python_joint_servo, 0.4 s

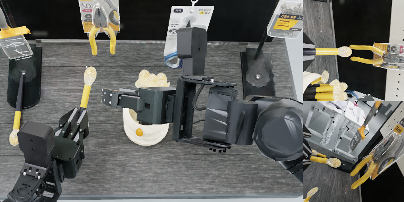R joints -37 -25 51 -91 -94 37 -16, 496 85 237, 37 80 -47, 44 -60 -67, 36. L joints -1 42 -40 -103 42 0 24, 490 165 149, 92 -24 -29, -24 -97 6, 12. Camera 153 29 875, 47 -1 -88, 3 -100 3
right.servo_j([-0.654, -0.434, 0.893, -1.586, -1.643, 0.646, -0.275])
right.gripper.move(0.036)
left.servo_j([-0.009, 0.725, -0.699, -1.802, 0.740, -0.006, 0.421])
left.gripper.move(0.012)

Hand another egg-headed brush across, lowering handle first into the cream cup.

right.servo_j([-0.645, -0.413, 0.872, -1.568, -1.620, 0.666, -0.263])
right.gripper.move(0.037)
left.servo_j([0.047, 0.710, -0.712, -1.754, 0.586, -0.282, 0.280])
left.gripper.move(0.000)
